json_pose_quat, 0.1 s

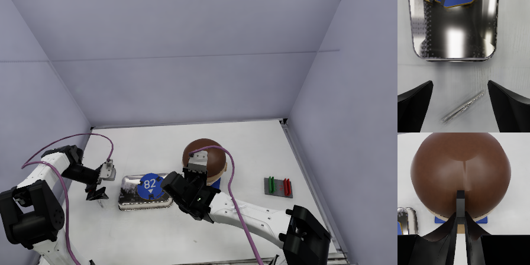R 328 -56 205, 91 -21 -35, -21 -98 2, 10. L 339 329 92, 2 -62 -78, -100 -3 0, 80. Camera -46 -53 878, 65 -1 -76, -4 -100 -2
{"right": {"position": [0.328, -0.056, 0.205], "rotation": [0.068, 0.817, -0.084, 0.566], "gripper": 0.010}, "left": {"position": [0.339, 0.329, 0.092], "rotation": [0.229, 0.677, -0.657, 0.239], "gripper": 0.080}}

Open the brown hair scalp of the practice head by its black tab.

{"right": {"position": [0.350, -0.061, 0.260], "rotation": [0.077, 0.804, -0.078, 0.585], "gripper": 0.005}, "left": {"position": [0.339, 0.328, 0.092]}}
